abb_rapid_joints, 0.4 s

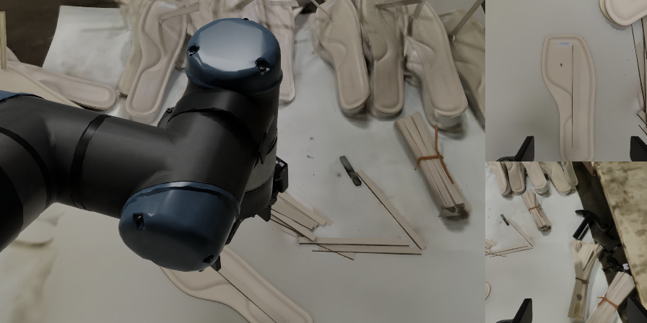R joints -73 -54 -112 -78 82 16, 372 -317 416, 47 -1 -88, -3 -100 0, 88. L joints -95 -94 -113 -63 90 -65, 463 77 147, 0 0 -100, 86 -51 0, 88. Camera 150 0 765, 57 13 -81, 21 -98 0
T_ROB_R: MoveAbsJ [-73.0,-53.7,-112.0,-77.6,81.6,16.3], vmax, fine, tool0;
T_ROB_R: g_MoveTo 87.6;
T_ROB_L: MoveAbsJ [-94.9,-93.6,-113.2,-63.4,90.0,-64.9], vmax, fine, tool0;
T_ROB_L: g_MoveTo 87.5;

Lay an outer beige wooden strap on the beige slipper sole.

Stop;
